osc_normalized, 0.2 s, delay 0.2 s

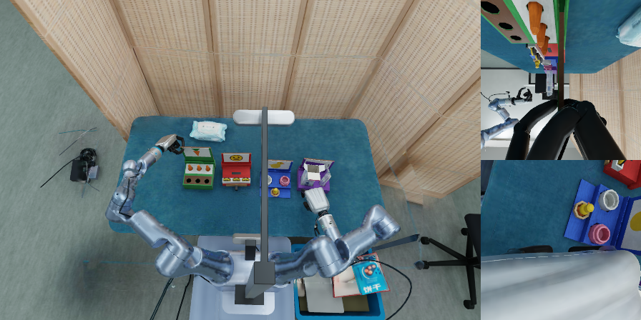R 303 -246 171, 23 44 -87, 89 28 37, 18, tips -6 99 110, -24 114 139, -25 80 84, -39 82 69, -57 80 62. L 536 321 192, -1 -90 -45, 100 -1 -1, 6, tips 22 96 106, 53 104 134, 46 80 85, 53 84 62, 67 80 48. Camera -134 30 1366, 47 1 -88, 3 -100 0

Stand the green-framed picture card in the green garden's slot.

[0.000, -0.002, 0.000, 0.000, 0.000, 0.000, 0.55, 0.000, 0.000, 0.000, 0.000, 0.000, 0.000, 0.000, 0.000, 0.000, 0.000, 0.000, 0.000, 0.000, 0.000, 0.000, 0.000, 0.006, -0.040, -0.024, -0.001, 0.015, 1.00, 0.000, 0.000, 0.000, 0.000, 0.000, 0.000, 0.000, 0.000, 0.000, 0.000, 0.000, 0.000, 0.000, 0.000, 0.000]
